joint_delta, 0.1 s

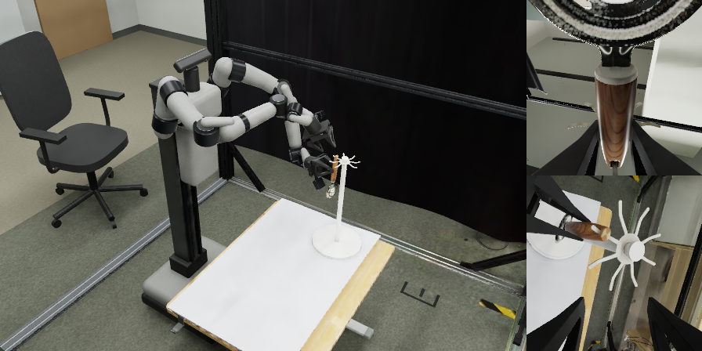R joints -73 17 -58 -102 -9 51 -57, 530 111 481, 47 31 -82, 81 22 55, 50. L joints -58 39 -106 -72 -120 71 -38, 537 169 352, 94 -24 23, 24 97 0, 24. Camera 1169 -1289 1393, -45 69 -56, 83 55 0

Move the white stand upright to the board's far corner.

R500500500500500500500498 L499499499500501500500476
